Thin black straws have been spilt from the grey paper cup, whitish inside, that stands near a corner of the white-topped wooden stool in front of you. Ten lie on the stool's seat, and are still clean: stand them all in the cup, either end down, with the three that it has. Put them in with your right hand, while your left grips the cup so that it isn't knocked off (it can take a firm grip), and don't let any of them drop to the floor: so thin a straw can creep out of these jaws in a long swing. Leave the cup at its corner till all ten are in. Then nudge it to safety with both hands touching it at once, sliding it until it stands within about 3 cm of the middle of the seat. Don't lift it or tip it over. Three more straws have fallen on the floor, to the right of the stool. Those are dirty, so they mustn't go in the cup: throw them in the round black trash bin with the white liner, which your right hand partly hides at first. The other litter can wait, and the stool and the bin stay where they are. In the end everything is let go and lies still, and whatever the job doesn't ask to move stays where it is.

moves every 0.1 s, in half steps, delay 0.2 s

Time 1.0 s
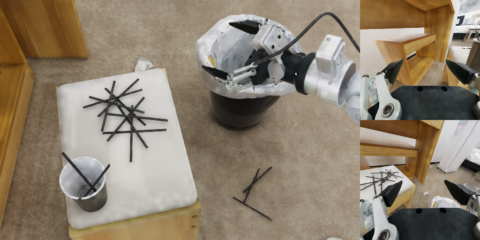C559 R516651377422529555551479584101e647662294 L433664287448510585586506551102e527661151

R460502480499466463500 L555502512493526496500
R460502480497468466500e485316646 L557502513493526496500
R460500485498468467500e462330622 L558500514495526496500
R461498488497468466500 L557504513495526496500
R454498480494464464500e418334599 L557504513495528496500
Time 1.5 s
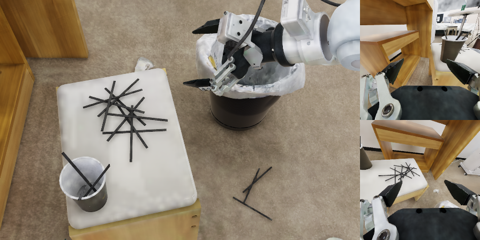C559 R503651368420553527517476596101e653624336 L448665291472516595596504528102e519655144

R453496479492460457500e394308597 L557504513494528495500
R450496482492454450500e367284595 L545504511495522496500
R449496484493450442500e339268588 L539502512497520497500
R453492495497448438500e317262574 L529504509497514497500
R457488508502448434500e300264553 L519502505497510500500
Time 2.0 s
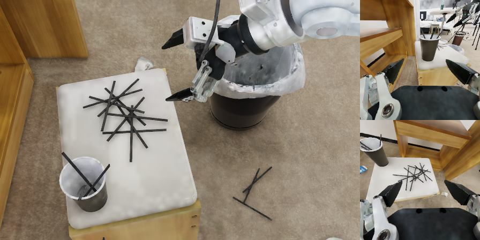C559 R492653358425566504491483598101e638603351 L462666294495521598600501505102e510652141

R464480522504456441500e308288525 L512502502
R465476530507468457500e334340500
R470484524508484478500
R483502504500490487500
R490502502499494494500
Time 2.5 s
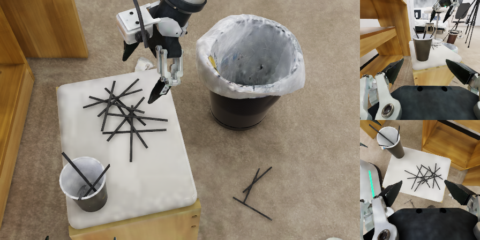C559 R482651354458588480453498588101e604568361 L465666295501522597600501499102e506652141

R495500506e488480493
Re495482493
R502500504
hold
hold
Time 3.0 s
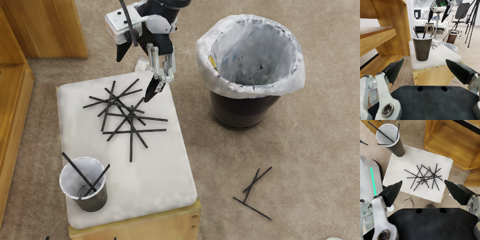C559 R481652354462590478450500587101e596563359 L465666295501522597600501499102e506652142

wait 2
R496504499503496500495 L498502509500500497495
R491506498504490498495 L496506520500498497495
R484512494508476494490e443466484 L492512538500498500490
R478518492512466492490e421460479 L493516549500498500490
R473524495519458487490 L493518559500498500490
R468528494519454487490 L495518566500500500491
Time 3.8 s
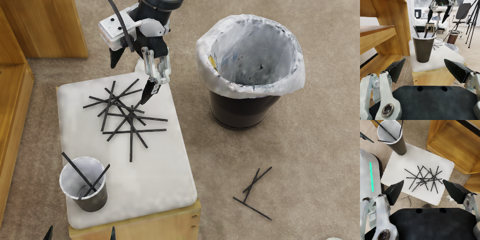C559 R478653353467591477439498579092e589561358 L465668300501523597600500499094e503656145

R465532489520452488490 L498514558500500500493
R468534489519452487490 L499510546
R469534487519450487490 L500506531
R468536492519450487490e417522478 L498504522
R476534491516458487490e433526484 L498502512500500500495
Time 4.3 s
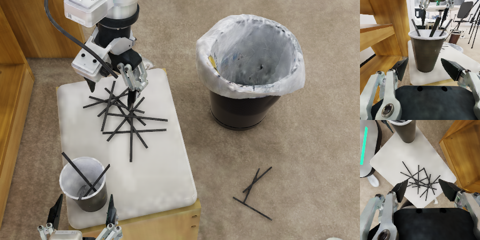C559 R471660350486598483411495545075e566557352 L464672314500523597600500500082e495665156

R479532488512464492490 L497500503500500500495
R488524493509474495490 L497502500500500500490
R495516496507484495490 L498504499500500500490
R500508500503492497490 L498502499502498501490
R500504500501498498490 L500500500500498500490
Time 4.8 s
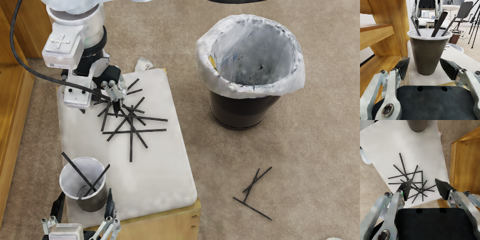C559 R466668349498600493401499513058e552561348 L464672316501523597600500499074e494667158

R502502501500500500490 L500502500500500500490
R502502501500500500490 L500498500500500500490
R502502501500500500490 L500498500500500500490
R502502501500500500490 L499498502500500500490
R502500501500500500490 L499498502500500500490
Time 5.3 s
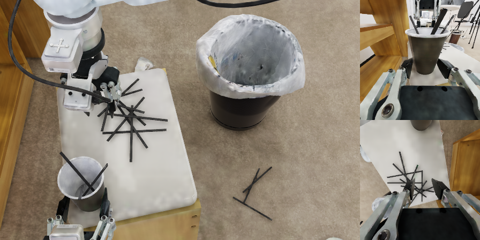C559 R466668349499600494401499511041e551561347 L464673316500523597600500500059e495667158

R503500500500500500490 L500498500500500500490
R503500500500500500490 L500500500500500500495
R500500500500500500490 L500500500500500500495
R499500502500500500490 L500500500500500500495
R499498502500500500491 L500500500500500500505
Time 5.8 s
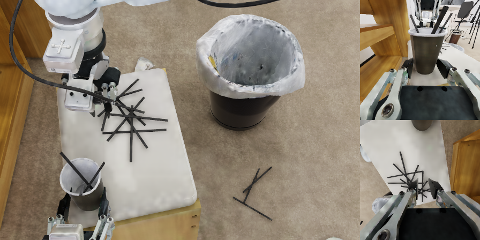C559 R466669349499600494401500511023e551561347 L464673316500523597600500500056e495667158

R500500500500500500495
hold
hold
hold
R503526497
